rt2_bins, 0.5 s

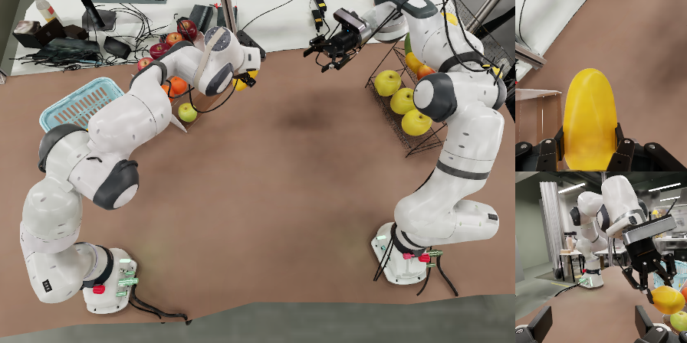R 570 -261 370, -52 85 -7, 85 51 -8, 89. L 602 -21 284, 40 -17 -90, -73 -65 -21, 54. Camera -160 -21 1158, 40 -2 -92, -9 -100 -2

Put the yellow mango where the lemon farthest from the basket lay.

0 128 128 128 128 128 128 0 163 160 92 159 113 126 217
